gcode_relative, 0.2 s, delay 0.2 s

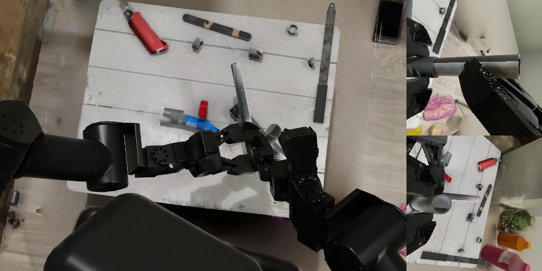R 351 -99 257, 58 34 -74, 45 -89 -6, 25. L 345 -87 168, 42 -80 -42, -88 -48 3, 30. Camera 148 -17 1330, 16 4 -99, 27 -96 0

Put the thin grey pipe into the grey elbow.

T1 G91 G1 X1.7 Y-3.1 Z-1.3 A2.5 B1.4 C-0.1 S0.0
T2 G91 G1 X0.1 Y0.3 Z-0.4 A0.0 B0.0 C0.0 S0.3
